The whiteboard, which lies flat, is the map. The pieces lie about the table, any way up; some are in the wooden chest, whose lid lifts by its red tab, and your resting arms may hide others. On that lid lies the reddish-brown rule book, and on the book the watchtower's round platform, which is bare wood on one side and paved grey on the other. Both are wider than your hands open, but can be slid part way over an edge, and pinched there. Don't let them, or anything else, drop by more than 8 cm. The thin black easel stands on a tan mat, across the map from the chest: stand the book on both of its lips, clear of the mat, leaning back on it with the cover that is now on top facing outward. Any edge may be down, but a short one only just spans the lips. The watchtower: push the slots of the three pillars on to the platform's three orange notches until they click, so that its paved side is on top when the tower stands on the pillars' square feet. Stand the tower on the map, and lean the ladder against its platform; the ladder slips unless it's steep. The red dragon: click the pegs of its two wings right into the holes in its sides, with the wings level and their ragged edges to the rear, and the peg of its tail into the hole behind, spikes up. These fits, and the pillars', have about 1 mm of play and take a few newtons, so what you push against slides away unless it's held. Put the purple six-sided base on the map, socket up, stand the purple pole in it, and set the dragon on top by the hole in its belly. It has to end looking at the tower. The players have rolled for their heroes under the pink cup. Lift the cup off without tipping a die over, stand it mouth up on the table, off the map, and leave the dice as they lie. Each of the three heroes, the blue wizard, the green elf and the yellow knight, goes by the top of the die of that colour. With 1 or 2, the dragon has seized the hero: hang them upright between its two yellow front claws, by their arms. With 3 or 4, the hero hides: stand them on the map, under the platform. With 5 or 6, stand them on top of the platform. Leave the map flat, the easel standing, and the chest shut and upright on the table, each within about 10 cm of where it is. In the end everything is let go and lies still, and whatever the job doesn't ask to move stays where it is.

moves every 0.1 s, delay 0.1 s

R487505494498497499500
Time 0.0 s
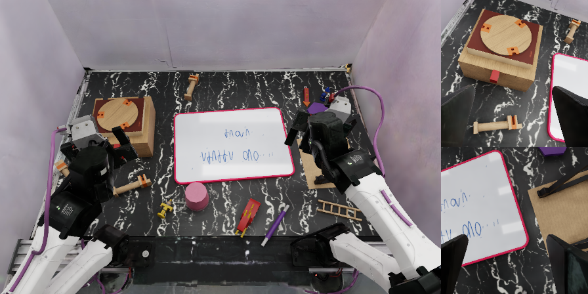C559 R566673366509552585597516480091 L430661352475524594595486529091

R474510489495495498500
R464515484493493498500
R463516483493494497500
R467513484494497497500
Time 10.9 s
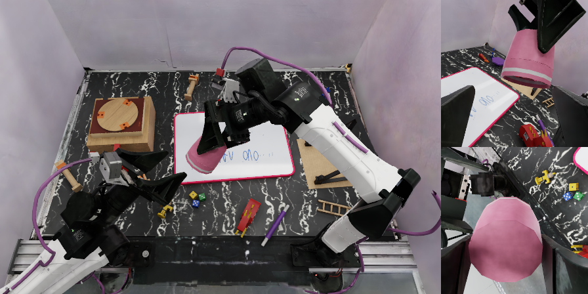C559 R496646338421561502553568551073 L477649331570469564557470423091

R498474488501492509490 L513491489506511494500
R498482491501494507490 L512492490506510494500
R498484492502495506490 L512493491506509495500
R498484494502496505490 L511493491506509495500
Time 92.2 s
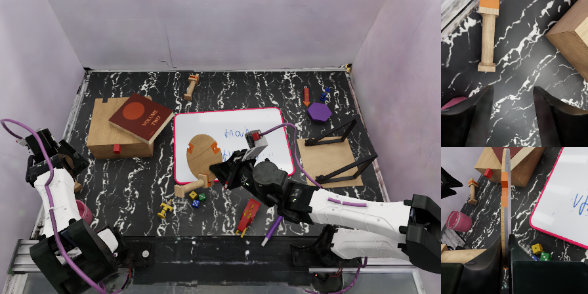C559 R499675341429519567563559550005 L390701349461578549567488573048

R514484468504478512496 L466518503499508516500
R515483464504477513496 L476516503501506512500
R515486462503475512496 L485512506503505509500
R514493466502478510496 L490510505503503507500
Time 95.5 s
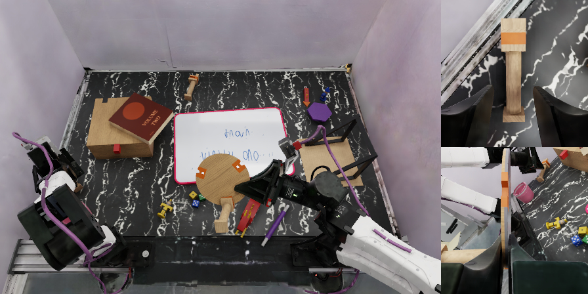C559 R513663322405492531518568571005 L377718353453572551573500568048

L490508511
L488501512502500503500
L487497513503500504500
L487497513503500504500
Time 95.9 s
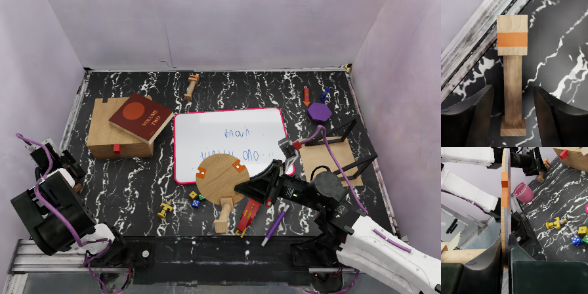C559 R513663322405493531518568571005 L377723354454574549574500568048

L488496512503499503500
L488495512503499503500
L487495513503499503500
L488493512503499503500
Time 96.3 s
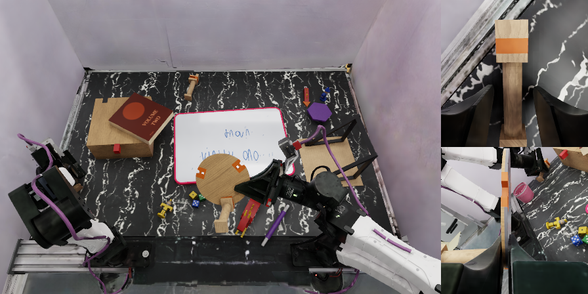C559 R513663322405493531518568571005 L376725355454574549574501568048

L488493512503499503500
L489494509502499503500
L490494508502499502500
L491494507
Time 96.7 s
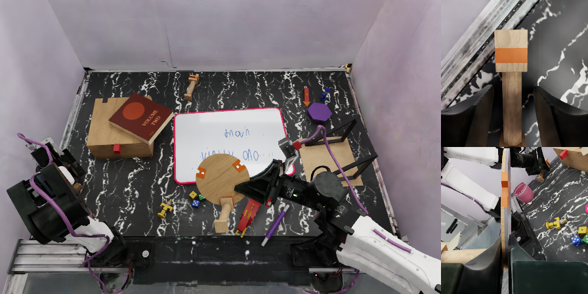C559 R513663322405493531518568571005 L374726356453573550574500568048

L493495506
L493495505
L493495505
L494494505
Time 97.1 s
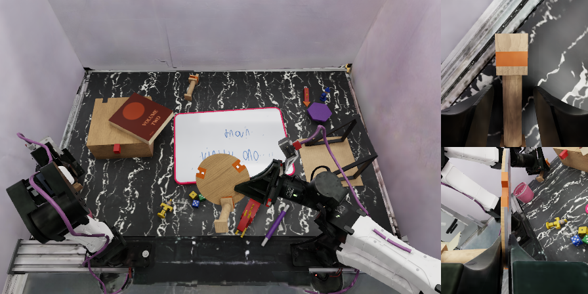C559 R513663322405493531518568571005 L374726357453572551574500568048

L494495504
L496495503
L498497501
hold
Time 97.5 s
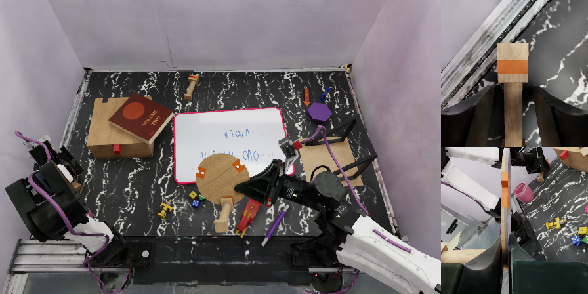C559 R513663322405492531518568571005 L372724358452571551573500568048

hold
hold
L501501499500500500460
L500500499500500500460
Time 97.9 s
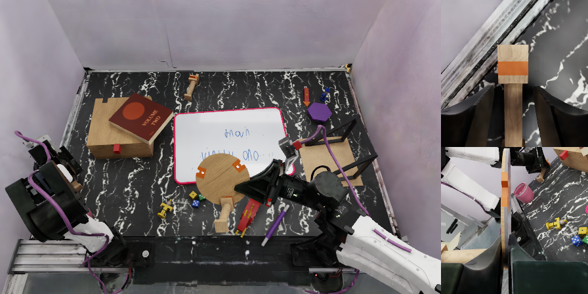C559 R513663322405492531518568571005 L372724358452571551573500568043

L500500499500500500463
L500500499500500500482
L501500500500500500482
L501500500500500500481
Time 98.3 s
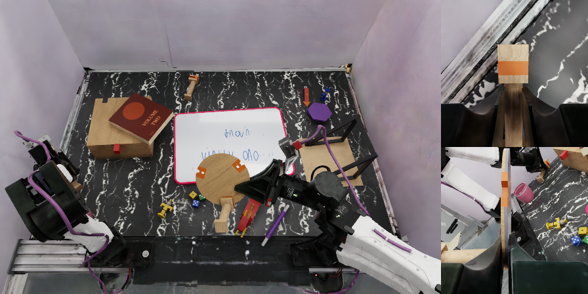C559 R513663322405492531518568571005 L372724358452571551573500568019

L500500500
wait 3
L501488500
L501475499
L501460499
L499449501
L509444498500501497490
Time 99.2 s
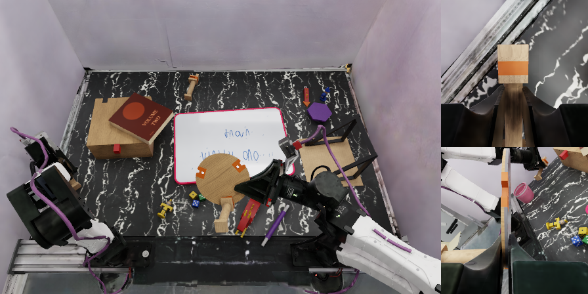C559 R513663322405492531518568571005 L372718358452571551573500568019

L521447493497502492490
L541456485494503483490
L557464482492505475490
L565476480492505472490
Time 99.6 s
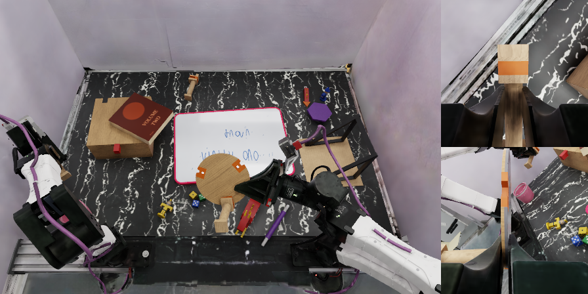C559 R513663322405492531518568571005 L374698358454572552574498568019

L567485480491505471490
L563489481492505473490
L560487482493504474490
L558483484494504475490
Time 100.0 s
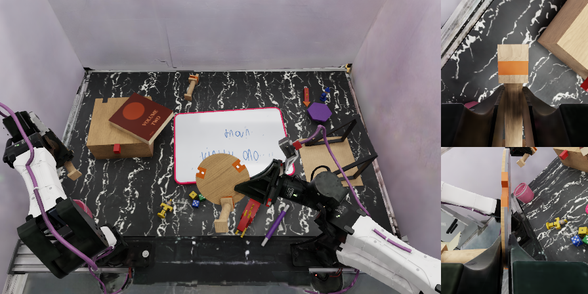C559 R513663322405492531518568571005 L389691354473583549575486565019

L555482486495504476490
L555481486496504476490
L557481485496504475490
L554483486496503477490
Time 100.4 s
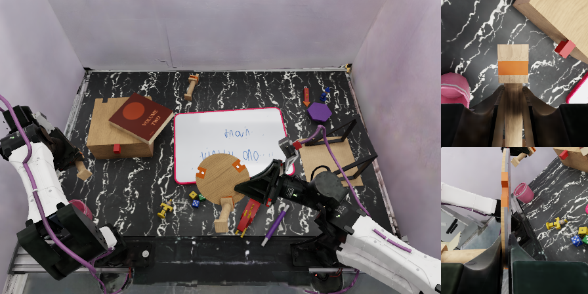C559 R513663322405492531518568571005 L401686350491588546573475563019

L556481486496504476490
L556480486495504476490
L553481486495504477490
L555480485495503476490
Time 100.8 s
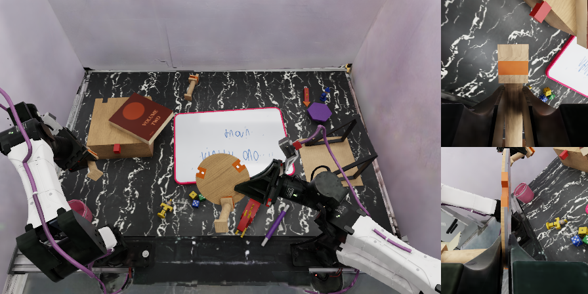C559 R513663322405492531518568571005 L413681347508590543570464562019

L556480484495503475490
L553479485495503476490
L554477485496503475490
L555476485495503475490
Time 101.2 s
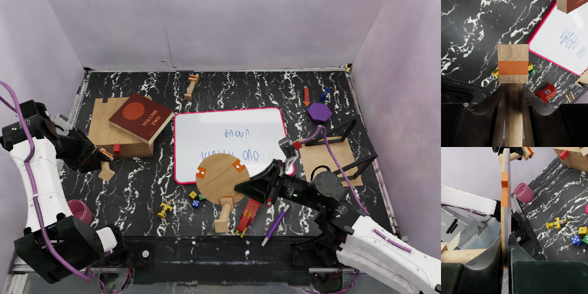C559 R513663322405492531518568571005 L427676344527588539564453561019

L553477485495503476490
L555476484495503475490
L555475484495503474490
L552476485494502475490
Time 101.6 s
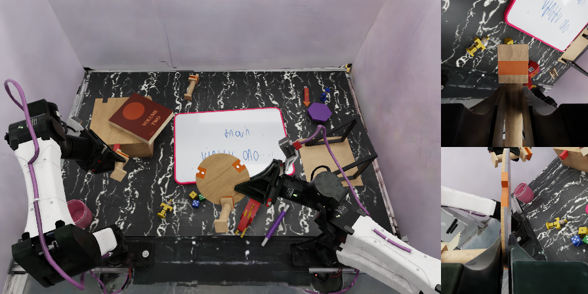C559 R513663322405492531518568571005 L438672341541584536558446560019

L553477484493503474490
L554479483492503473490
L549483484492503475490
L550484483491502474490
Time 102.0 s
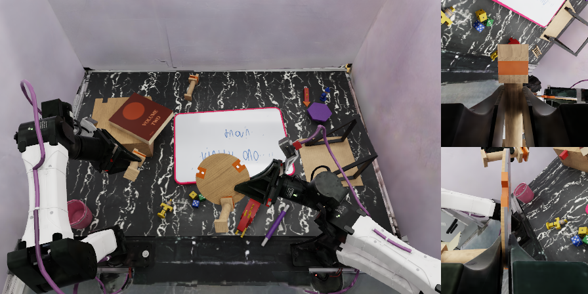C559 R513663322405492531518568571005 L451666338557576532551437559019

L550483486492502473490
L546485489492502475490
L544484490493502476490
L539485494493501478490
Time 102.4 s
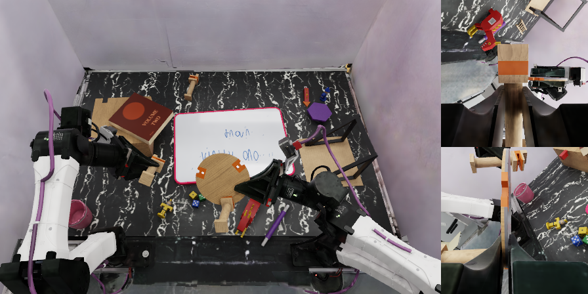C559 R513663322405492531518568571005 L464663333571566527541432561019

L535486494494502479490
L531487495494502481490
L525488497495501484490
L521491497495501488490
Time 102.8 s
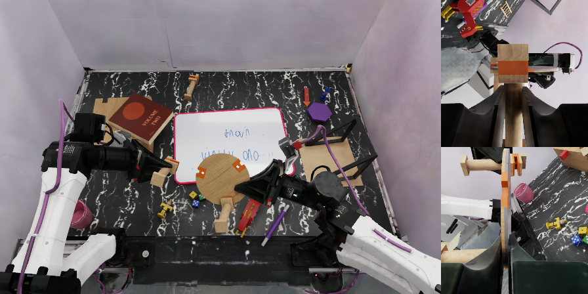C559 R513663322405492531518568571005 L473661332579556524531428562019

L518493497496501491490
L516495497496502493490
L515498496496502495490
L514500496497502496490
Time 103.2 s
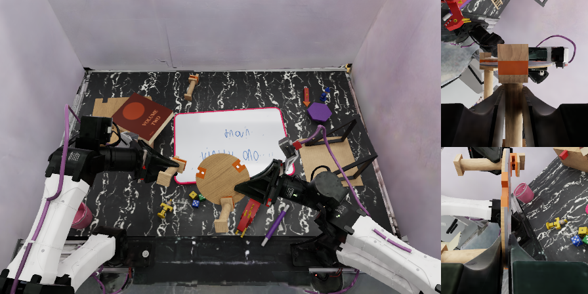C559 R513663322405492531518568571005 L477659331583551524527427563019

L513502496497501497490
L510503498497500498490
L507503500
L504504501
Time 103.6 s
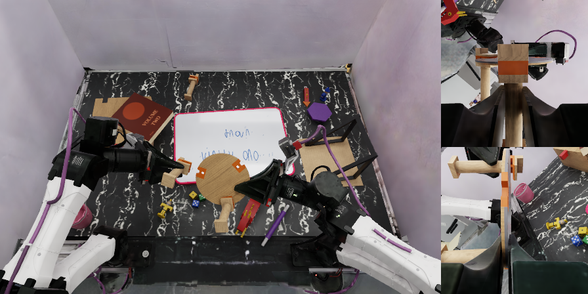C559 R513663322405492531518568571005 L480658330584549523526427563019

L503505501
L503506500
L503506500
L503504499
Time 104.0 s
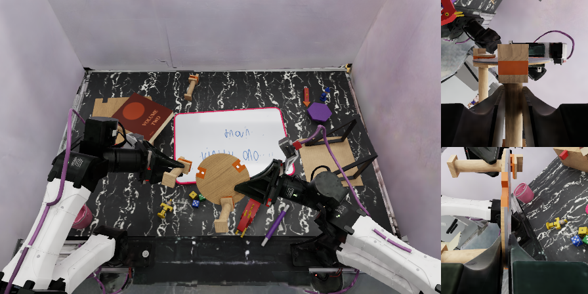C559 R513663322405492531518568571005 L481658330584549523525427564019

L502502500
hold
hold
hold
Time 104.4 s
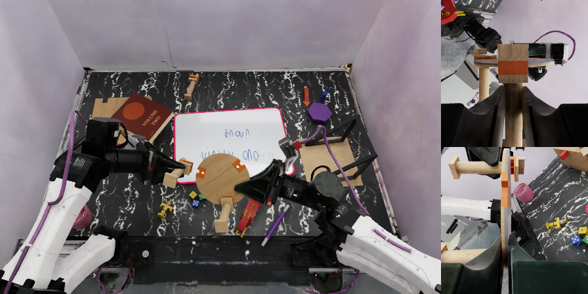C559 R513663322405492531518568571005 L481659330584549522525427564019

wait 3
L502497497502502501490
L505495495503504503490
L506495494502503503490
L506495496503502503490
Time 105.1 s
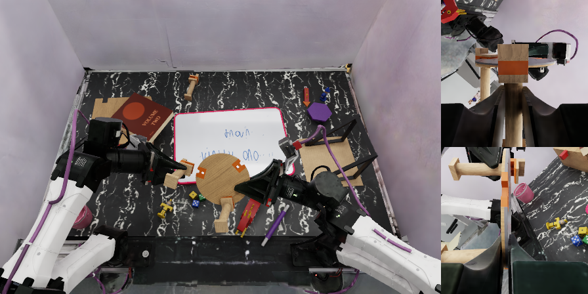C559 R513663322405492531518568571005 L482659329585549520527428564019

L504494499503500502490
L503493500503499501490
L502491502503498500490
L501491503503498500490
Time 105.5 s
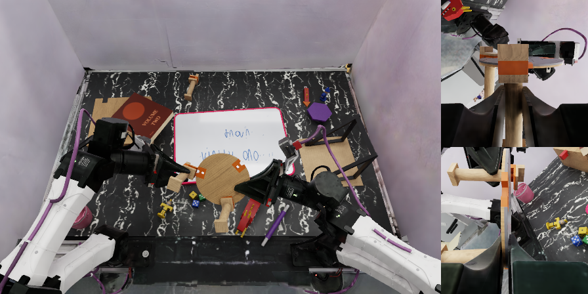C559 R513663322405492531518568571005 L484660327584551518530429564019

L500491503503498500490
L499492502504499500490
L499491502504499500490
L500491502504499500490
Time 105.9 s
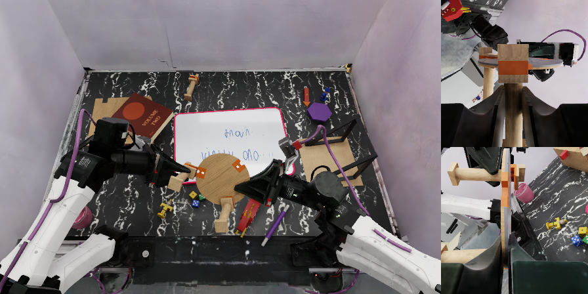C559 R513663322405492531518568571005 L484660328584552518530429564019

L500493502
L500497501
hold
hold
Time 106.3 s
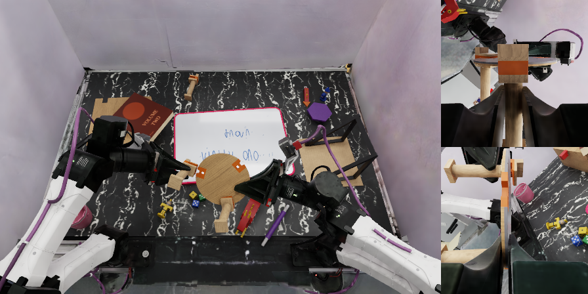C559 R513663322405492531518568571005 L484658328583551520529428562019

hold
L500499499
L501498499
L502498498
L504499498
L504499498
L504500499
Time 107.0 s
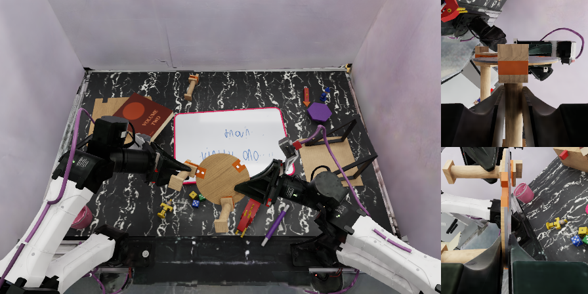C559 R513663322405492531518568571005 L485658328583551520530428562019

L504501500
L504501500
L504501500
L502501499
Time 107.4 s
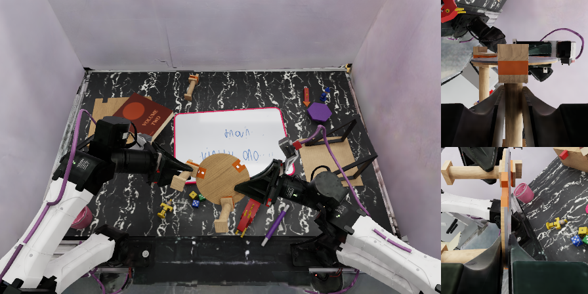C559 R513663322405492531518568571005 L486657328583552521530427562019

L502502499
L501502499
L501502499
L501502499
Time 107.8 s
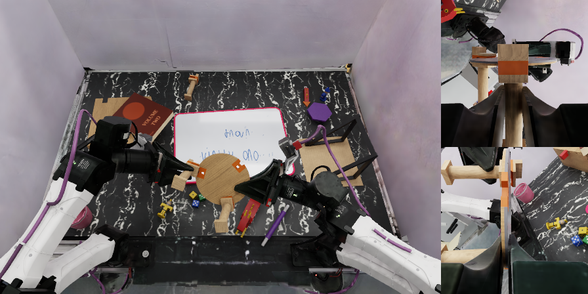C559 R513663322405492531518568571005 L486657328583552521529427562019

L501502499
L500503499
L500503498
L500503498
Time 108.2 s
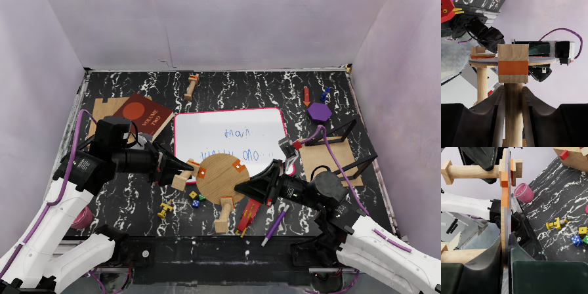C559 R513663322405492531518568571005 L486657328583551522529427562019

L500503498
hold
hold
hold
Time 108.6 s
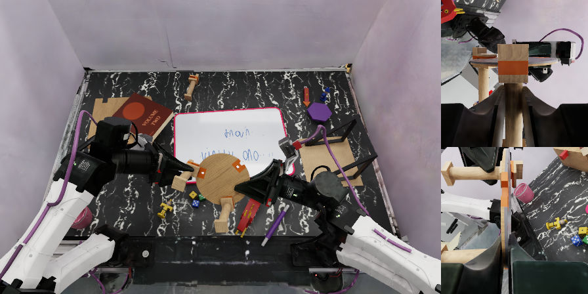C559 R513663322405492531518568571005 L486658328583551521529427562019

hold
L504500498
L507501497
L510501497
L511500499
L508499501
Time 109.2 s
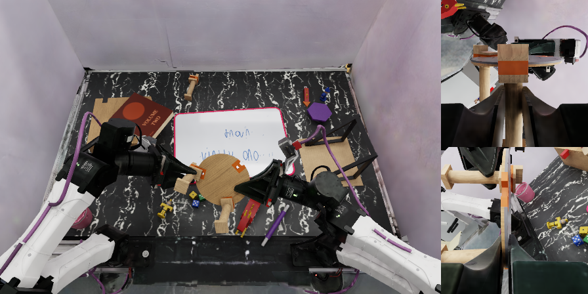C559 R513663322405493531517568571005 L488658326584551518530428562019

L507499502501497499490
L507499502501497499490
L507499502502497499490
L506498501
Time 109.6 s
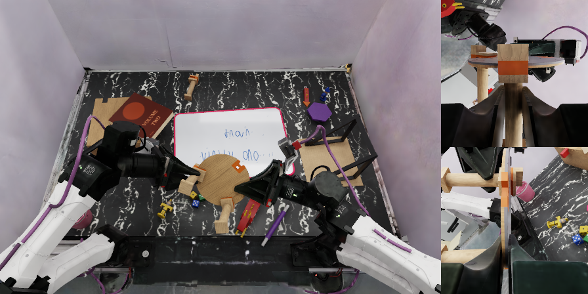C559 R513663322405493531518569571005 L490659325583551520529428563019

L506497501
L502496501
L499496501
L498496501501503499490
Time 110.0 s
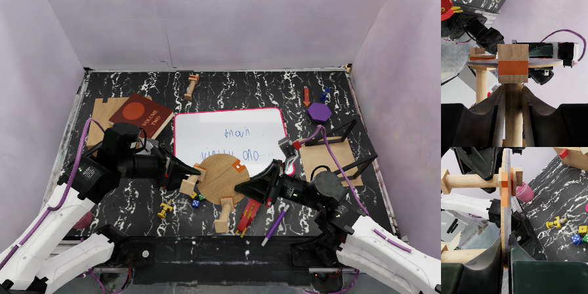C559 R513663322405493531518569570005 L490659326583552523528428563019

L499496500501503499490
L499496499501503499490
L499496499
L499496499
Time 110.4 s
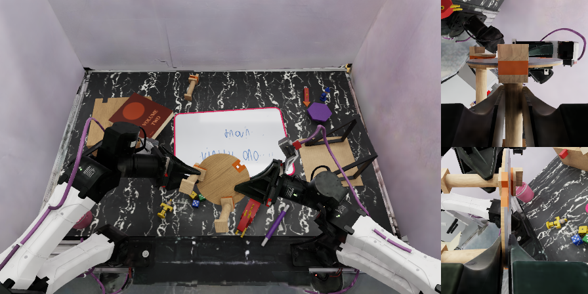C559 R513663322405493531518569570005 L490659326583551522528428563019

L499496499
L499496499
L499497499
L500496499
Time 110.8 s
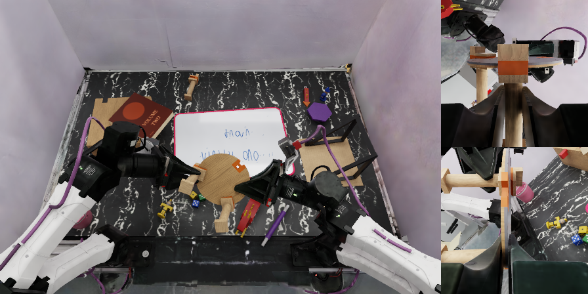C559 R513663322405493531518569570005 L490659326584551521528427563019

L500497499
L500498499
hold
hold
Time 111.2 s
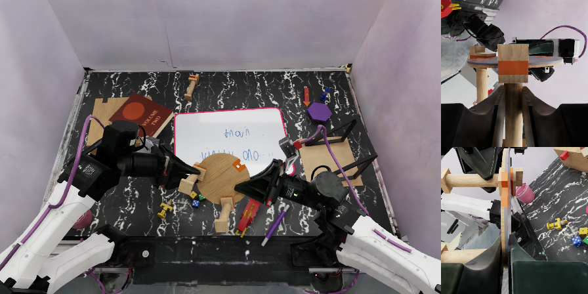C559 R513663322405492531517568571005 L490658326584550521529427562019

hold
L500500500500500500514
L500500500500500500512
L500500500500499500511
hold
R500501498 L499501503
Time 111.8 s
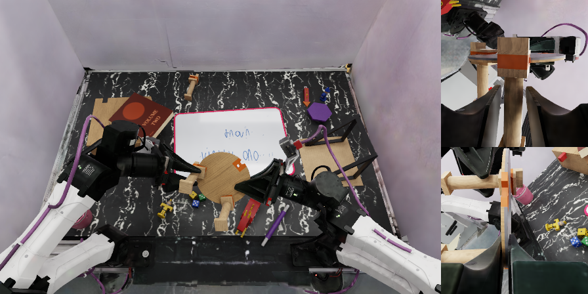C559 R514663323406492532518568571005 L490657325584550519529427562031

R500501498 L499503504
R500500498 L499503504500498501512
R500500498 L500502503500498501512
R500499497 L500502503500498501509
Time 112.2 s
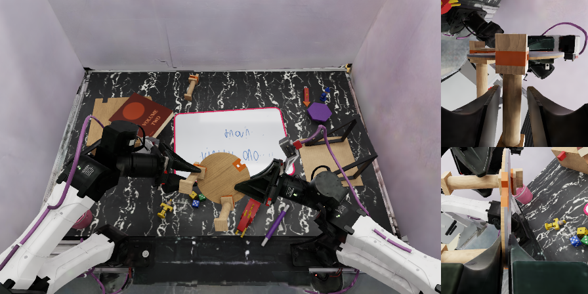C559 R514663323406493532519568570005 L490657325585550520529426561042

R500499497 L500502503
R500499498 L500502503
R500498498 L500501502
L490495499
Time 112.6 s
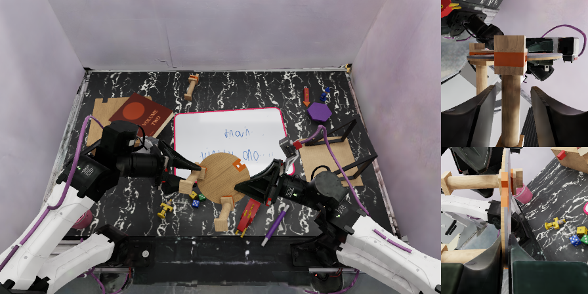C559 R514663323406493532519569570005 L490657326584550521529426561042

R500498499 L479489496
L470483496500501500500
L466479494502503500500
R499509510502498495496 L473483501506507503500
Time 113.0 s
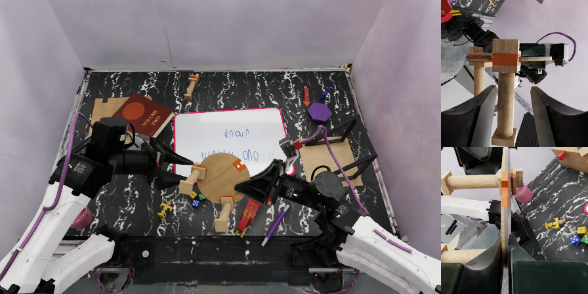C559 R514663322406493532519568570005 L484655329582551527525427563042

R498520522504496490496 L481489510509510506500
R497527530506495486496 L488496518510511508500
R495528532508493485496 L489498526512510509500
R495523527511490486496 L488497529515509508500
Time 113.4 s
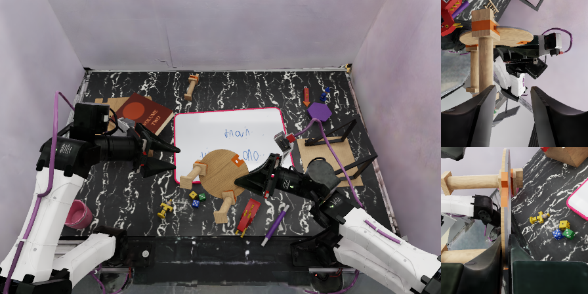C559 R514672331406505533527567569005 L477651335579554529532424557042

R495518525513489487496 L488494530517507508500
R496516527515488488496 L488494533518507509500
R496520528515488487496 L488497535519506510500
R497525527512489486496 L488499538518505510500
